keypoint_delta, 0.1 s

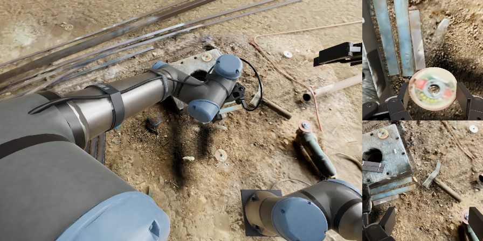R 381 335 297, 0 89 46, 100 -1 2, 88. L 129 673 312, 0 100 0, 21 0 -98, 61. Camera 813, 0 92 38, 100 0 0

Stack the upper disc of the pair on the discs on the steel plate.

L503497577497499510501499489
